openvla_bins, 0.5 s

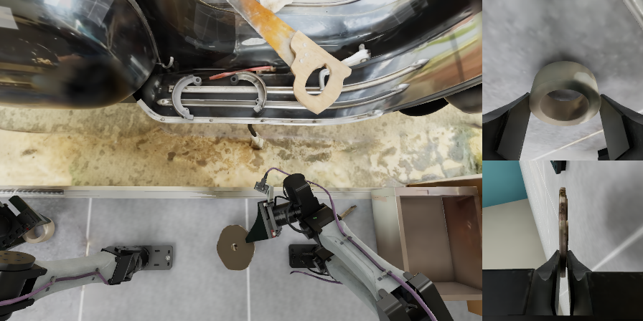R 25 216 700, -92 31 25, 29 11 95, 7. L -619 205 740, -11 7 99, 74 -66 13, 76. Camera 824, 4 -19 -98

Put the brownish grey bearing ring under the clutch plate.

128 128 128 128 128 128 0 128 127 125 128 126 128 101
